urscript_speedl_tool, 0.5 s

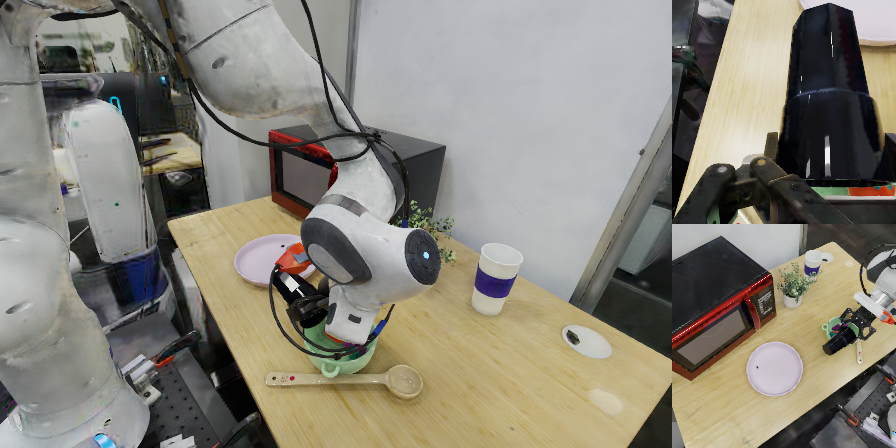R -49 485 519, -47 71 52, 77 3 64, 74. Camera 598, 1 50 87, 100 -1 0

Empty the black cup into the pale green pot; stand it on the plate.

speedl(in_tool([-0.022, 0.000, -0.009, 0.01, 0.46, 0.00]), a=5)
rq_move(156)
